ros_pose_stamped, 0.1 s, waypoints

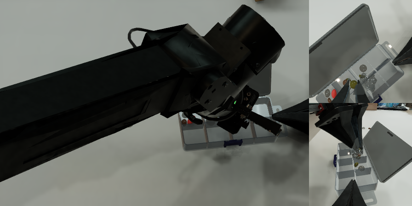R 354 -184 29, 9 97 -22, 100 -9 0, 0. L 363 -105 46, 36 -26 -90, -58 -82 0, 10. Camera 5 0 695, 49 -1 -87, -1 -100 0
right_pose: {position: {x: 0.3538, y: -0.1840, z: 0.0295}, orientation: {x: -0.578, y: -0.528, z: -0.460, w: 0.419}}
right_gripper: {position: 0.0000}
left_pose: {position: {x: 0.3632, y: -0.1052, z: 0.0461}, orientation: {x: 0.929, y: -0.294, z: 0.214, w: 0.070}}
left_gripper: {position: 0.0098}

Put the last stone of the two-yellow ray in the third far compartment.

right_pose: {position: {x: 0.3506, y: -0.1863, z: 0.0172}, orientation: {x: -0.591, y: -0.541, z: -0.437, w: 0.409}}
left_pose: {position: {x: 0.3692, y: -0.1222, z: 0.0353}, orientation: {x: 0.927, y: -0.292, z: 0.224, w: 0.070}}
left_gripper: {position: 0.0057}
